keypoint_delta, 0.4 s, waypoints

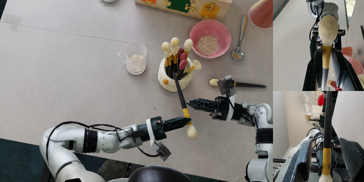R 149 747 162, -98 -1 20, 1 100 9, 39. L 135 756 116, 96 -18 24, 15 98 13, 13. Camera 908, 0 97 25, 100 0 0

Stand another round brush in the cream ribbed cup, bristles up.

R539476513489588478536581507 L498460492484469534481497549
